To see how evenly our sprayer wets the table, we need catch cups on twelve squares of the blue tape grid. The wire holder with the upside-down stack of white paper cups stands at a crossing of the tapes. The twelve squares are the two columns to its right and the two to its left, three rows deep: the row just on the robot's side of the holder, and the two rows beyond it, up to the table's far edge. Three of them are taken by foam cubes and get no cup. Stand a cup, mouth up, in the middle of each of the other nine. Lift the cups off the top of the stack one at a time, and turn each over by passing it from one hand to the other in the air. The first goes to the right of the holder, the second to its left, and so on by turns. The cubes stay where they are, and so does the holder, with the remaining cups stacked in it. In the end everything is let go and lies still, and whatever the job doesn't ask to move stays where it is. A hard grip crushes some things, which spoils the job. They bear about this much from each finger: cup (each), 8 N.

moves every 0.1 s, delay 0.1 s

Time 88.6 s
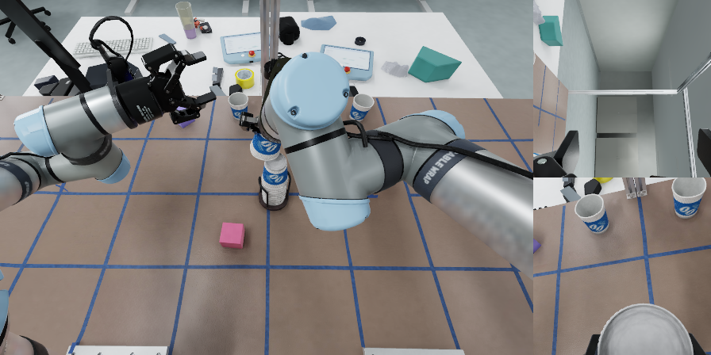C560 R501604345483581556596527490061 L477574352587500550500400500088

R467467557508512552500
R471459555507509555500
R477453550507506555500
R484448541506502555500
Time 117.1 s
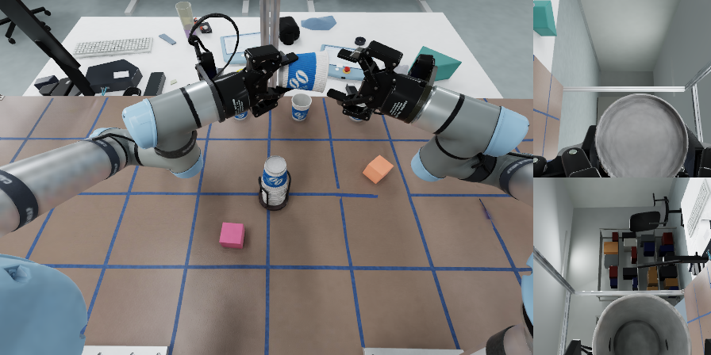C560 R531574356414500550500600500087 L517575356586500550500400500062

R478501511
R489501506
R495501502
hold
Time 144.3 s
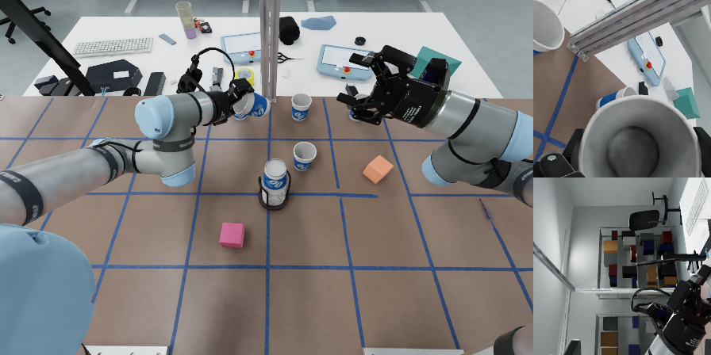C560 R537574352413500550500600500087 L487624386547552572562423515081

L471605472482509557500
L471591467482512554500
L471577465483513549500
L474561466484513543500
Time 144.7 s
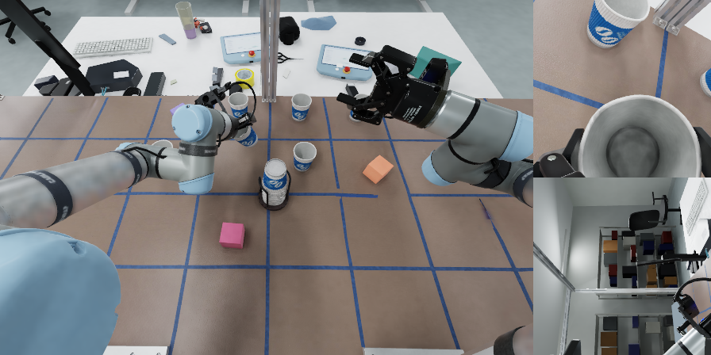C560 R537574352413500550500600500087 L480650381519576561591462518081

L478547471487512534500
L484532478490509525500
L490520485493506516500
L494512491496504509500
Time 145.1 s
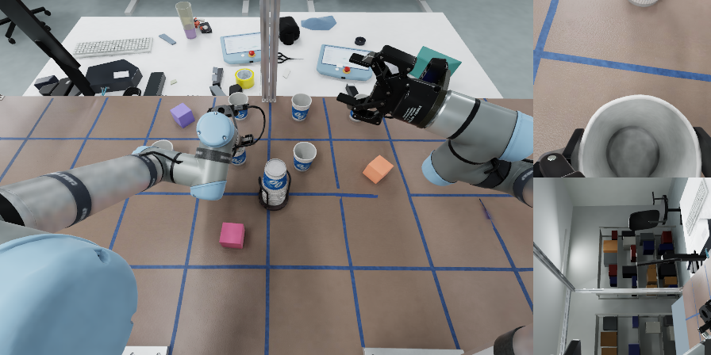C560 R537574352413500550500600500087 L474662374500585552599494511081

L497506495498502505500
L499503498
L500502499
L500502499
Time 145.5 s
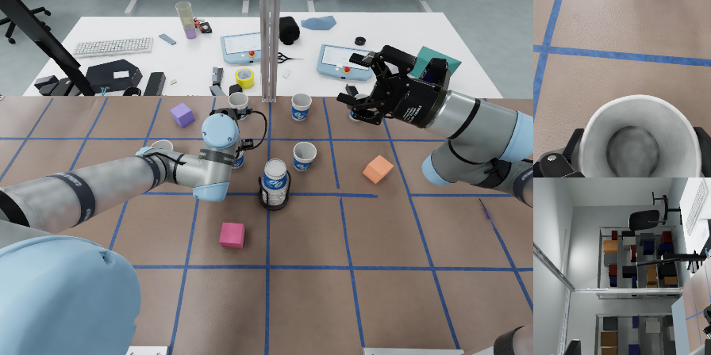C560 R537574352413500550500600500087 L473664372496586550600500509081

L500502499
hold
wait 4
L500500501500500500508
L500500501500500500508
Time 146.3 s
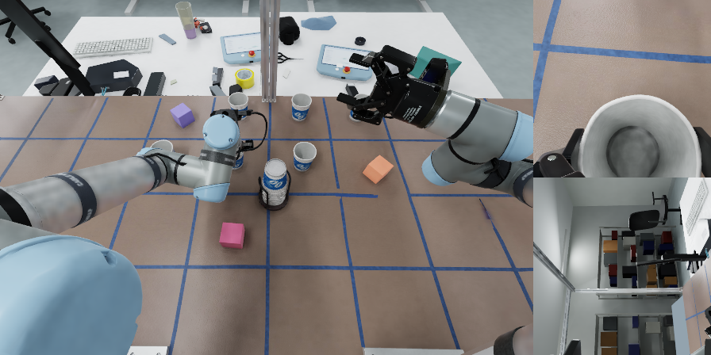C560 R537574352413500550500600500087 L473664372495587550600500509081

L500500501500500500508
L500500501500500500508
hold
hold
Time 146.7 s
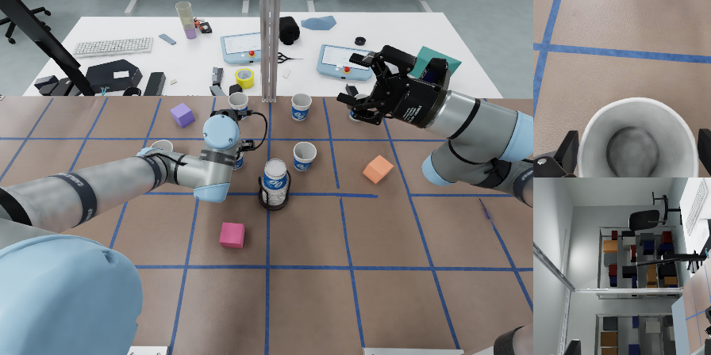C560 R537574352413500550500600500087 L473665372495587550600500509088

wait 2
L500483500
L500445499
L499407495
L499395493
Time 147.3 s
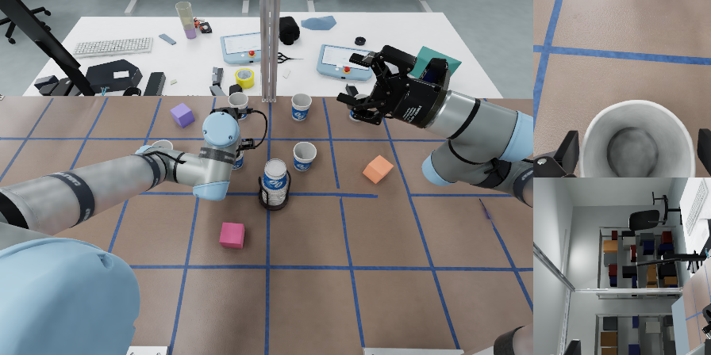C560 R537574352413500550500600500087 L473661372495587549600501509088

L499415493
L499442494
L500467495
L500482497
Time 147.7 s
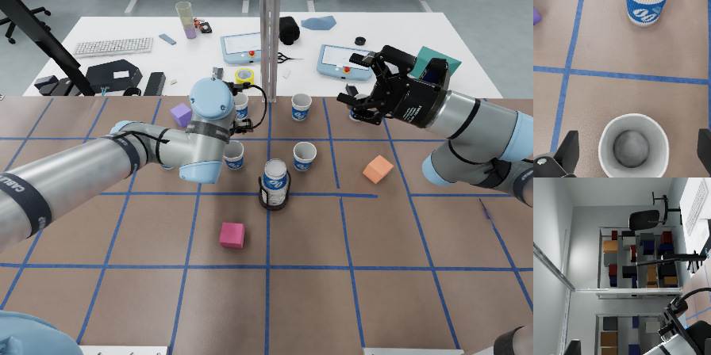C560 R537574352413500550500600500087 L473640371495587549600501509088

L500492498
L500498500
L500503501
L500505501
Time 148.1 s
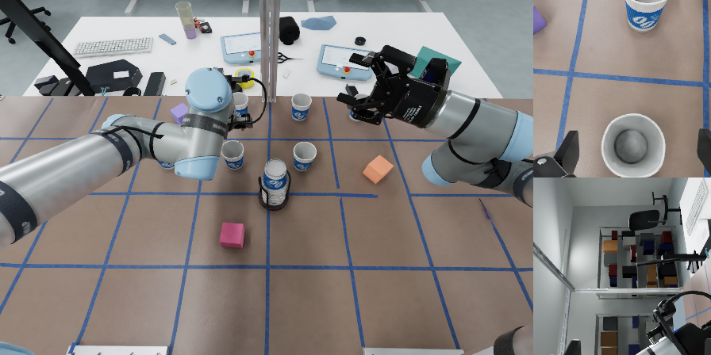C560 R537574352413500550500600500087 L473636370495587550600500509088

L500506501
L500506501
L500507500
L500505500
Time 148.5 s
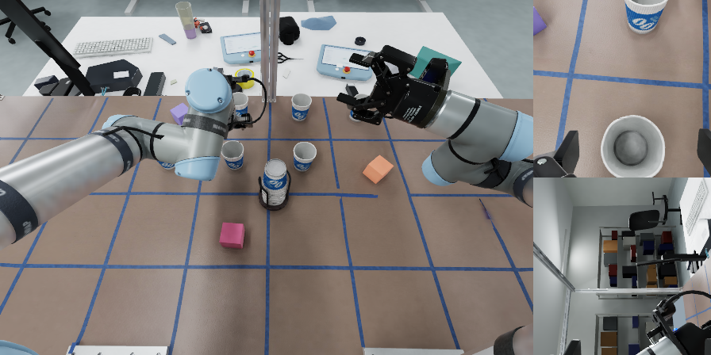C560 R537574352413500550500600500087 L473636371495586550600500509088

L500503500
hold
hold
hold
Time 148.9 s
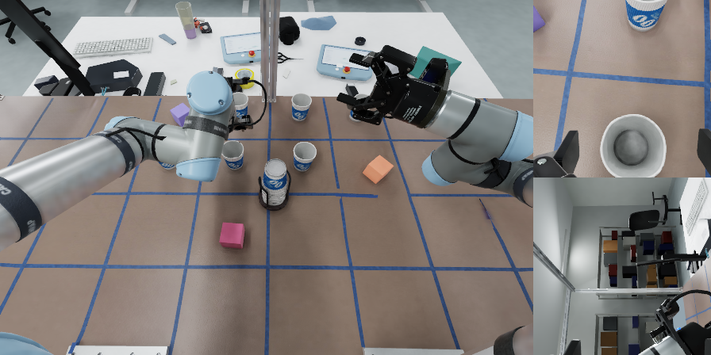C560 R537574352413500550500600500087 L473637371495587550600500509088

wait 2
L500498500
L500498500
L500498500
L500498500
L513494490500501500500
L544486463500503500500
L580477425500506500500
L573480429499505500500
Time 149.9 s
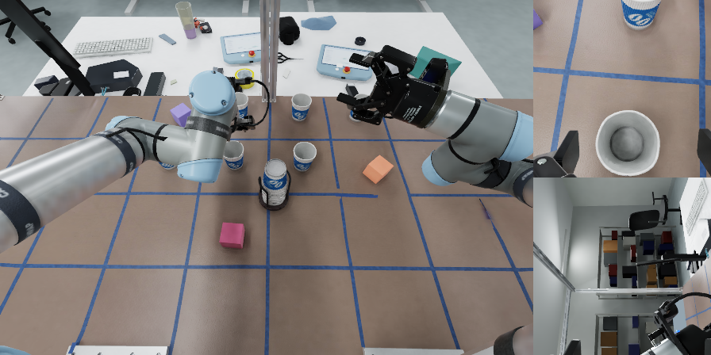C560 R537574352413500550500600500087 L479635366496587550600500507088

L589475404499507500500
L565482425499505500500
L568480413500506500500
L556483422500505500500
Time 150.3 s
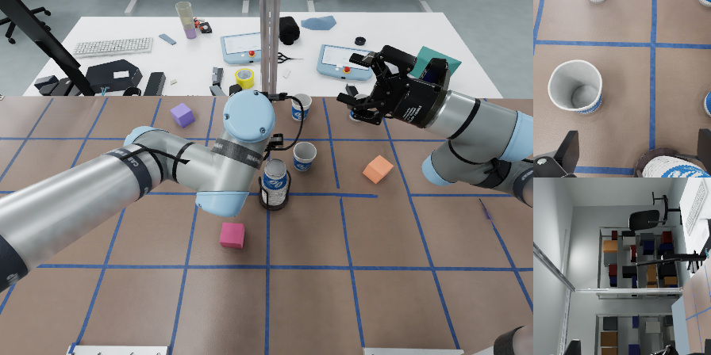C560 R537574352413500550500600500087 L496630347498587550600500503088

L541488440500504500500
L526493460
L514497477
L506500488
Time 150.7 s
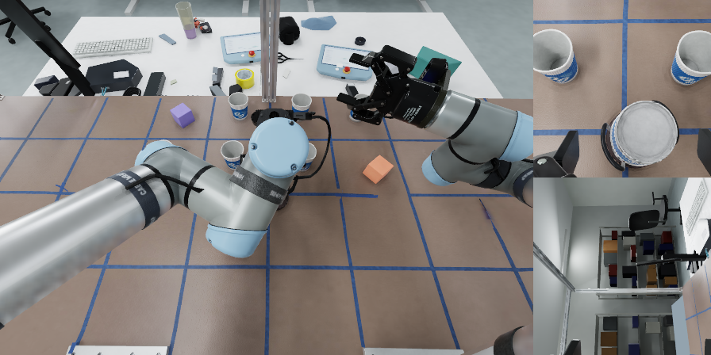C560 R537574352413500550500600500087 L506626332500587550600500499088

L503501494
L501501497
hold
hold
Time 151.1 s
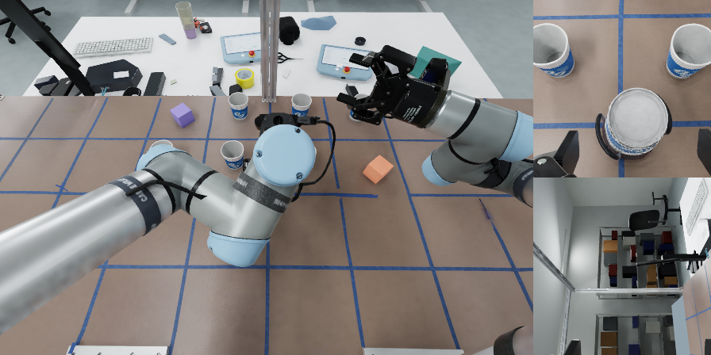C560 R537574352413500550500600500087 L508626329501587550600500499088

L498501502
L499501502
L499500502
L499500502
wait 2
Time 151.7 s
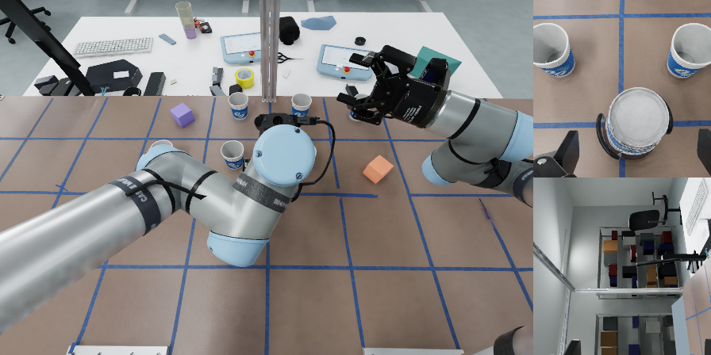C560 R537574352413500550500600500087 L507626329500587550600500499088

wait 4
L501514506
L503540516
L503554521
L502549518
L501535512
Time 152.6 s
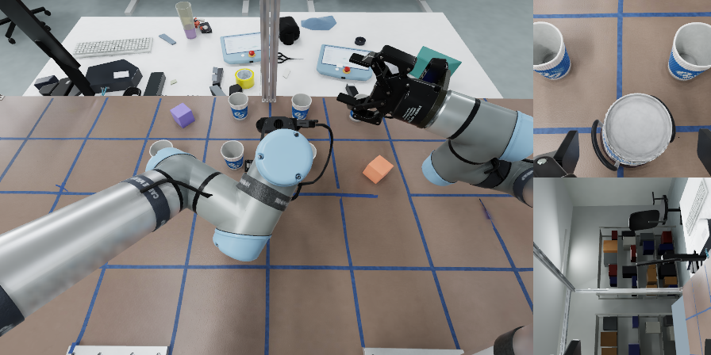C560 R537574352413500550500600500087 L508632333501587550600500499088

L500521506
L500511503
L499506501
L499503500
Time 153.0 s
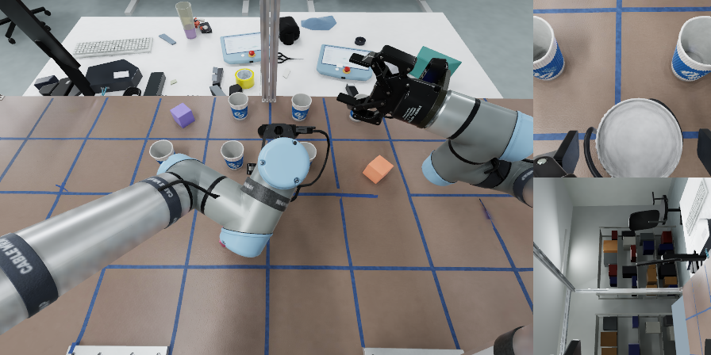C560 R537574352413500550500600500087 L509639335501587550600500499088

L499502499
hold
hold
hold
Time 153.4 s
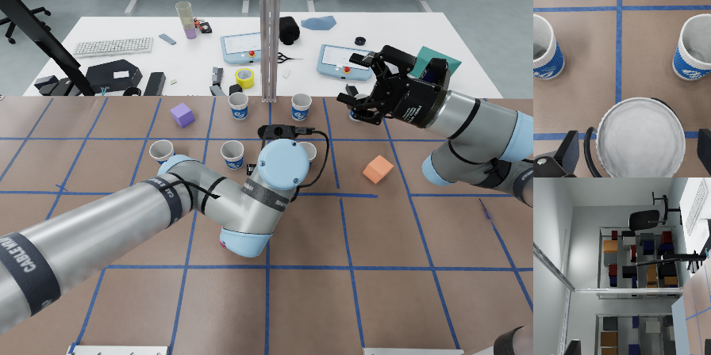C560 R537574352413500550500600500087 L508640335500587550600500499088

hold
hold
L500499500500500500474
L500499500500500500474
L500499500500500500474
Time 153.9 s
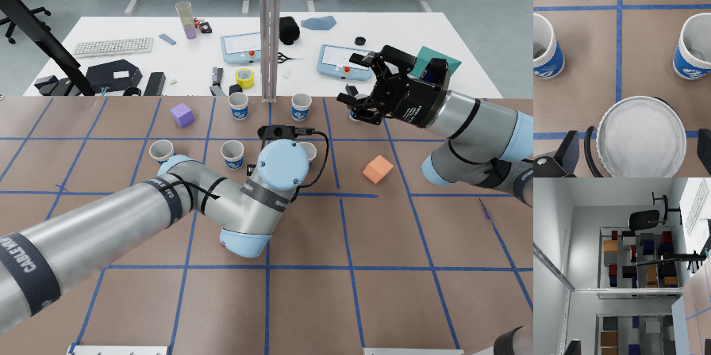C560 R537574352413500550500600500087 L508640335500587550600500499088

L501499501
L501499501501500500487
hold
hold
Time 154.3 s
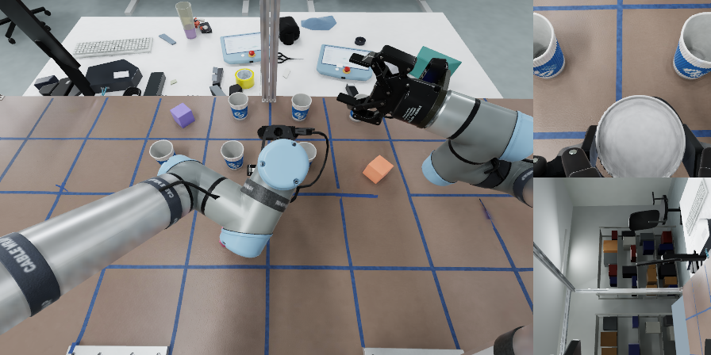C560 R537574352413500550500600500087 L508640335500587550600500499062

hold
hold
hold
L500503499
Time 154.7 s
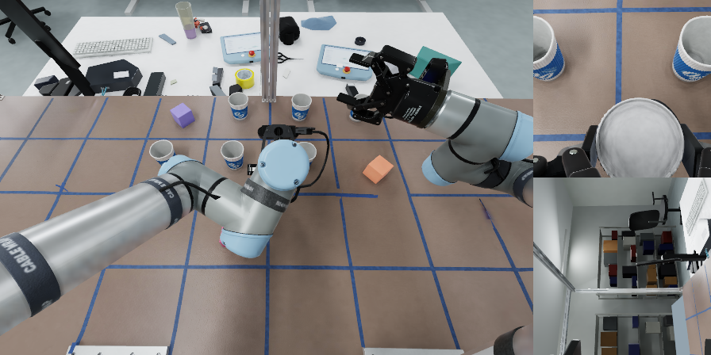C560 R537574352413500550500600500087 L508639335500586550600500499062

L499504499
L499505499
L499506499
L499505500
L500505500
L499505500
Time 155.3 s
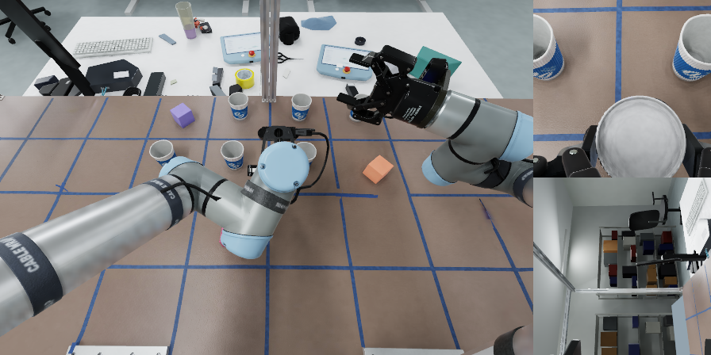C560 R537574352413500550500600500087 L509640335500586551600500499062

L499505500
L499505499
L499504499
L499503499
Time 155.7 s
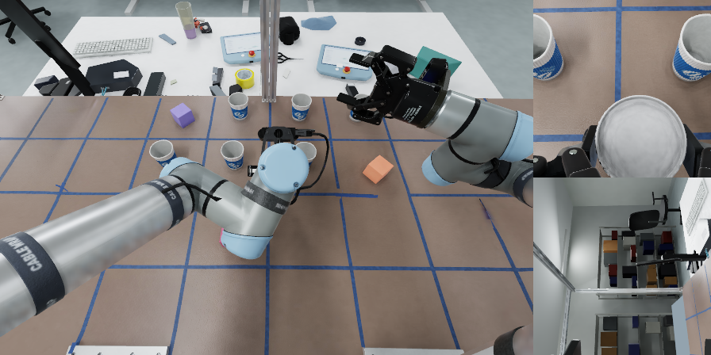C560 R537574352413500550500600500087 L509641335501586551600500499062

L499503499
L499503499
L499503499
L499503499
L499502499
L499502500
hold
hold
hold
hold
hold
hold
hold
hold
L500502500
L500502500
L500502500
L499502500
L499502500
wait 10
L500487500
L499455499
L498422496
L497409496
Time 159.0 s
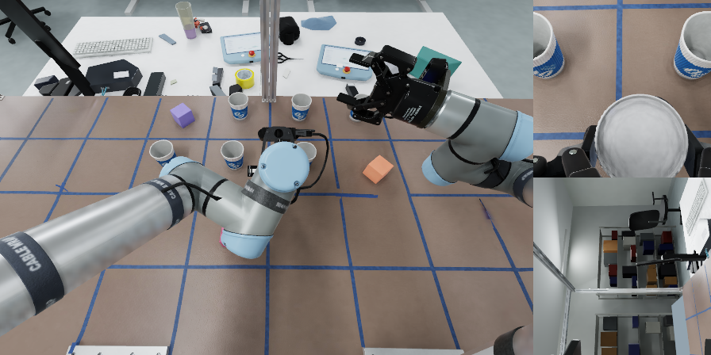C560 R537574352413500550500600500087 L508639335500587550600501499062

L497425495
L498449496
L499470497
L499484499
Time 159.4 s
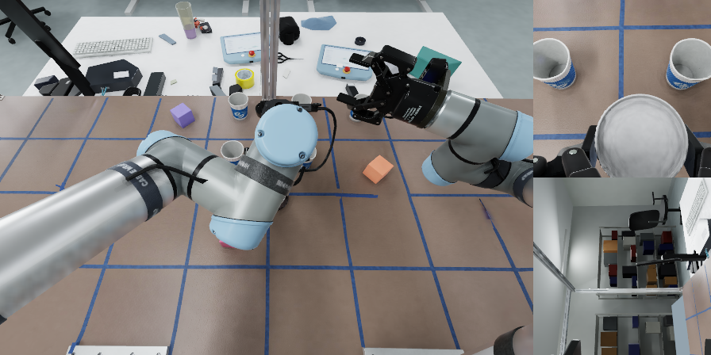C560 R537574352413500550500600500087 L508621334500587550600501499062

L500491499
L500494500
L500496500
L500497500
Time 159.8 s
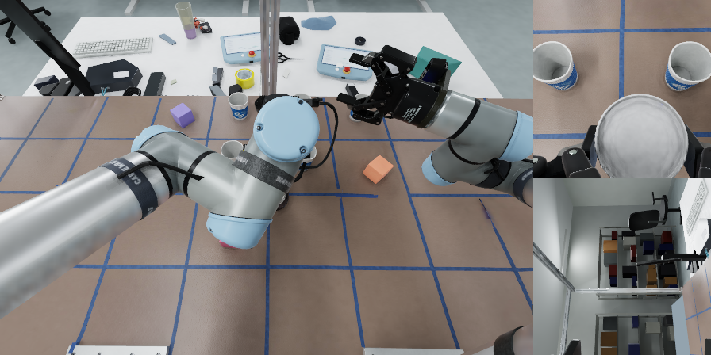C560 R537574352413500550500600500087 L508619334500587550600501499062

hold
hold
hold
hold
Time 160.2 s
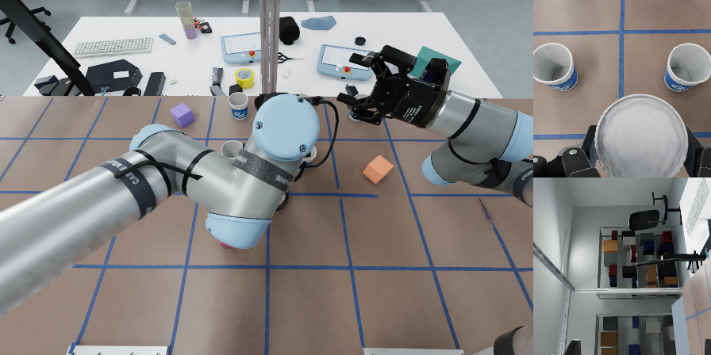C560 R537574352413500550500600500087 L508618334500586550600500499062

hold
L501501502500500498500
L505500507501498494500
L511499516502495487500
L517496526504492479500
L523492536505489470500
L528485545506487462500
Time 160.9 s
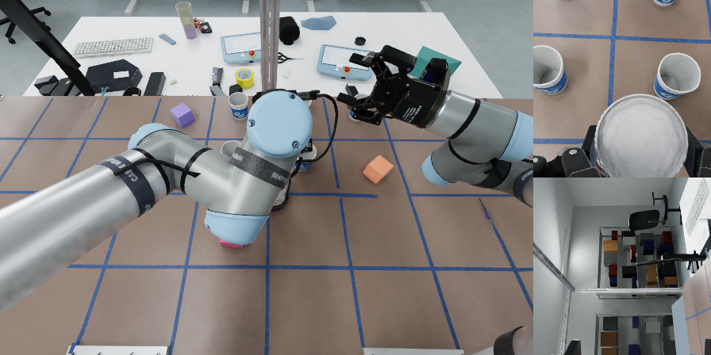C560 R537574352413500550500600500087 L510617337507585552600491502062

L531477552507486456500
L531468556508486450500
L529458557508488446500
L524448554508491444500
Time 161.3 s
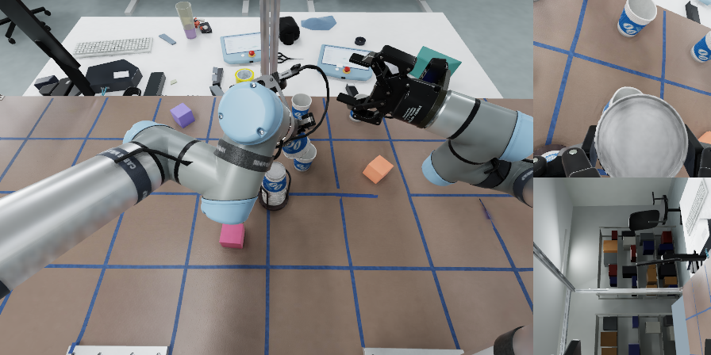C560 R537574352413500550500600500087 L519610350533573559586451513062

L518440548508494443500
L511436539508499444500
L504434527508503447500
L497437515507507451500
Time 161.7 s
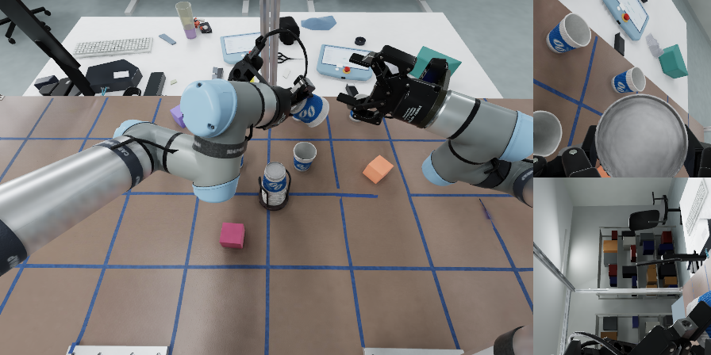C560 R537574352413500550500600500087 L524597361557551565558419513062

L491442503506510456500
L487450493506513462500
L484459485505514468500
L483469480504515474500
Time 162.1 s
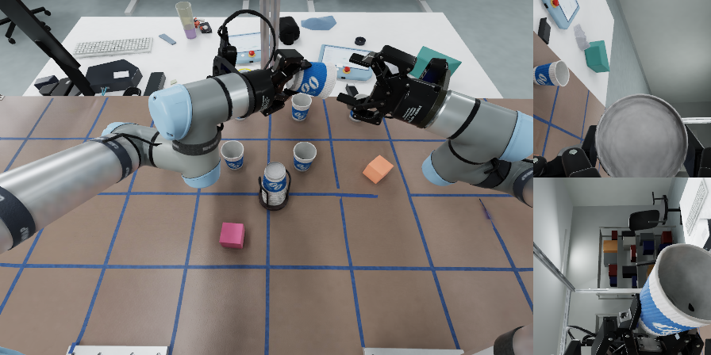C560 R537574352413500550500600500087 L523582363575521562523403505062

L483478478503514479500
L485486480502512485500
L488492484502509490500
L492497490501506494500
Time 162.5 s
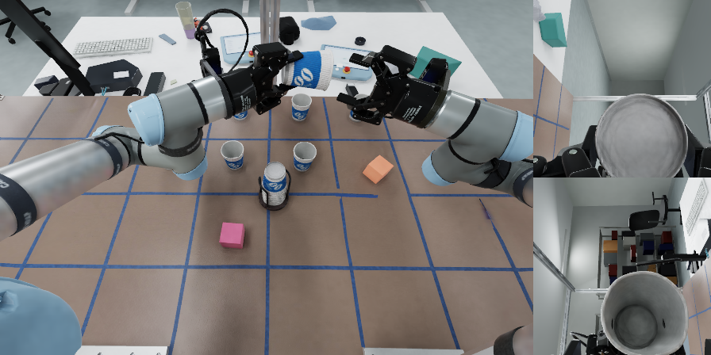C560 R537574352413500550500600500087 L519575358584504553504400501062

L495500494500503497500
L497502498
L498502500
L498503501
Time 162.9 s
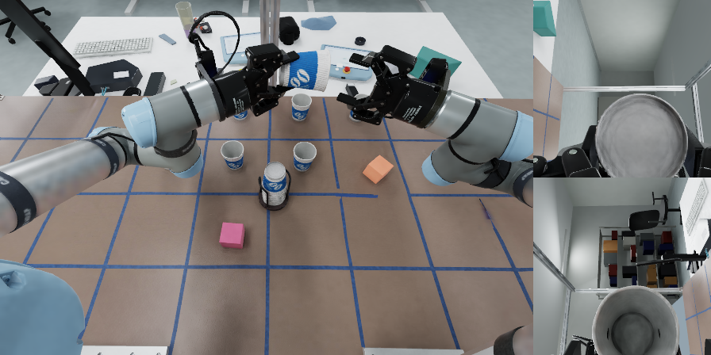C560 R537574352413500550500600500087 L518574356587500550500400500062

L499503501
L499503501
L499502501
hold
hold
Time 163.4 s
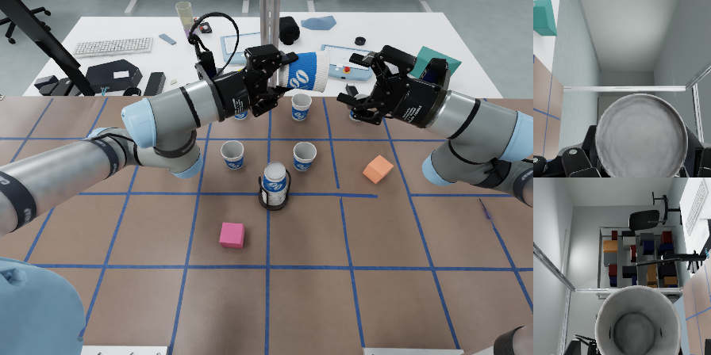C560 R537574352413500550500600500087 L517575356587500550500400500062

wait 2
R487500509
R461500523
R447501530
R453501526
R466501518
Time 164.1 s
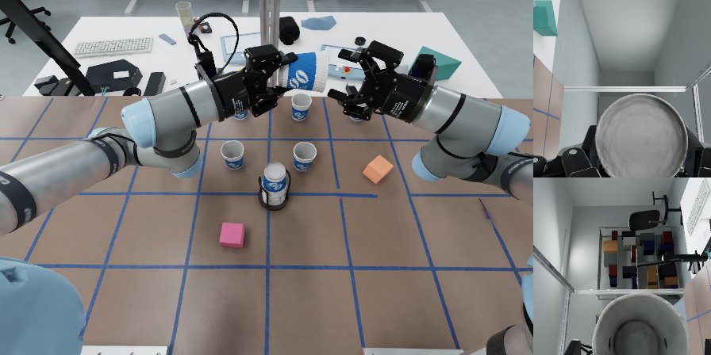C560 R529574357413500550500600500087 L517575356586501550500400501062

R480501510
R490501505
R496500502
hold
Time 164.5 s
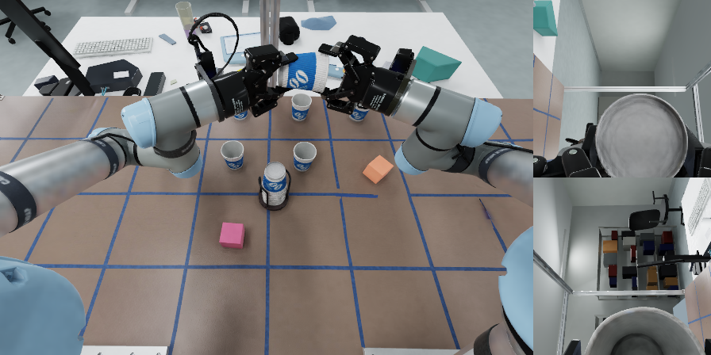C560 R524574360413500550500600500087 L517575356586501550500400501062

R503500499
R504500498
R504500498
R504500498
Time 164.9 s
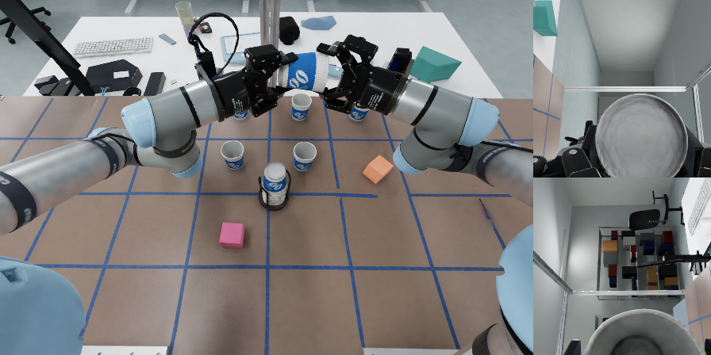C560 R524575360413500550500600500087 L517575356586501550500400501062

R502499498
R501499499
hold
hold
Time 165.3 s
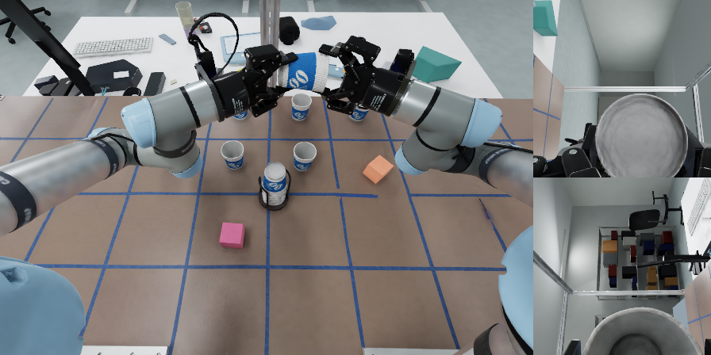C560 R525575360413500550500600500087 L517575356586501550500400501062

hold
R499500500500500500492
R499500500500500500492
R499500500500500500492
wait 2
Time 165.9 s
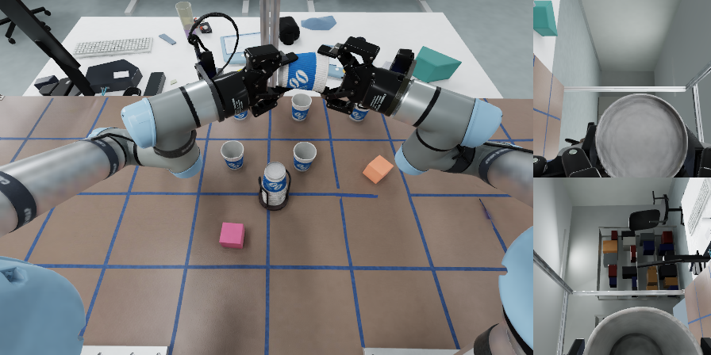C560 R524575360413500550500600500081 L517575356586501550500400501062

hold
hold
L500500499500500500526
L500500499500500500526
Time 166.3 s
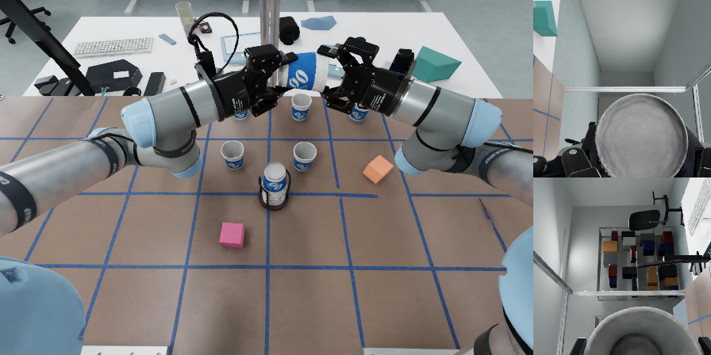C560 R524575360413500550500600500080 L517575357586501550500400501062

L500500499500500500526
L500500499500500500526
L500501499500500500513
hold
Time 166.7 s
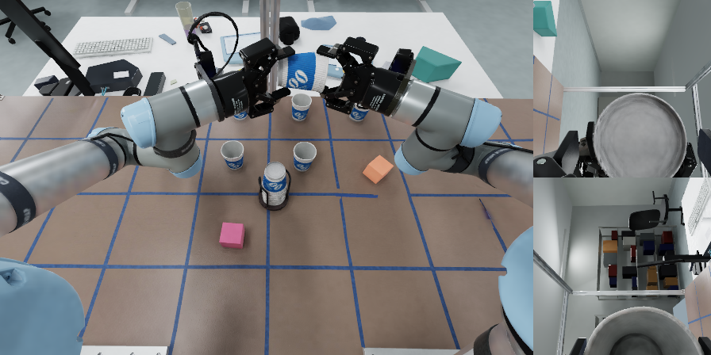C560 R524575360413500550500600500080 L517575356586500550500400500088

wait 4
L488500501
L456499501
L417498497
L384498491
L400498490
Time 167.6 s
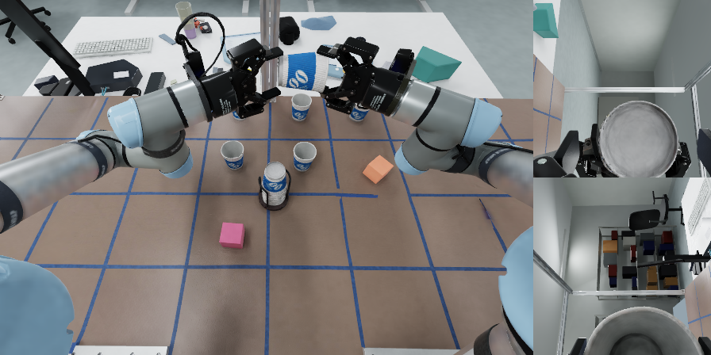C560 R524575360413500550500600500080 L508575356586500550500400500088

L399499483
L418499482
L441500486
L462500490
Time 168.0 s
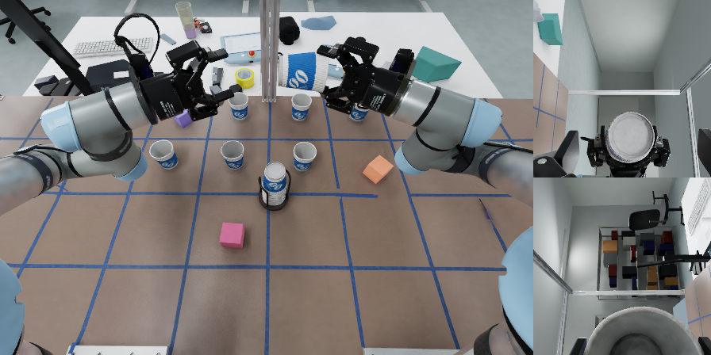C560 R524575360413500550500600500080 L484574354586500550500400500088

L479500495
L489500498
L495500499
L497500500
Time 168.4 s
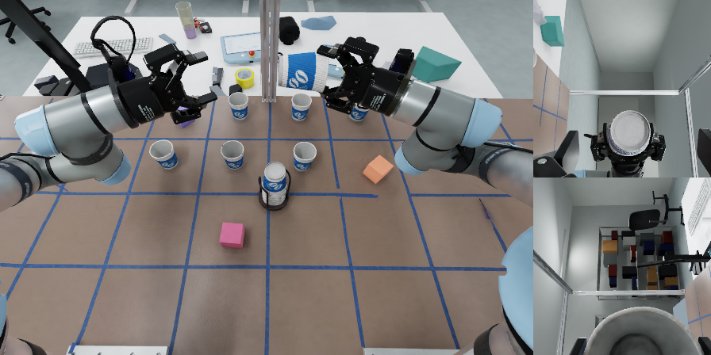C560 R524575360413500550500600500080 L477574352586500550500400500088

hold
hold
hold
L502500500
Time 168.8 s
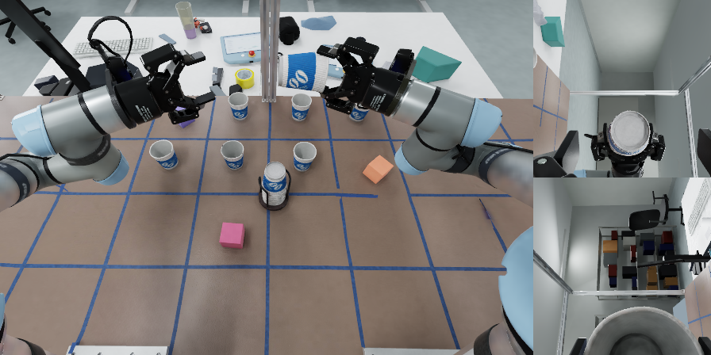C560 R524575360413500550500600500080 L477574352586500550500400500088

L502500500
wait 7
R501500502500501500500
R505501505501504499500
R511503511501509497500
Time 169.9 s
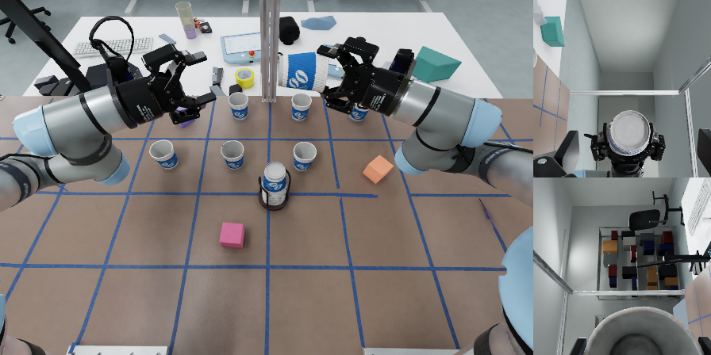C560 R524575360413500550500600500080 L477574352586500550500400500088

R519507517501515494500
R529513521501521490500
R539522524500526485500
R550535522498529479500
